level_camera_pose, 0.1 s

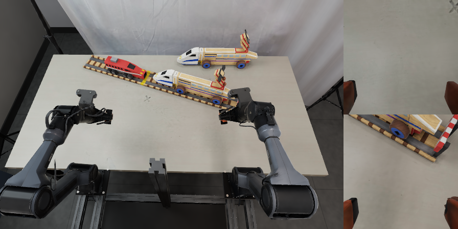R 240 731 421, -6 89 46, 99 -1 15, 99. L -313 739 432, 6 87 49, 99 0 -13, 98. Camera 903, -1 86 50, 100 2 0
R560683355494589546599499515099 L422685358506587549599500487098

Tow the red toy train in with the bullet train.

R560683354496587550600500508100 L422685358506587549599500487099
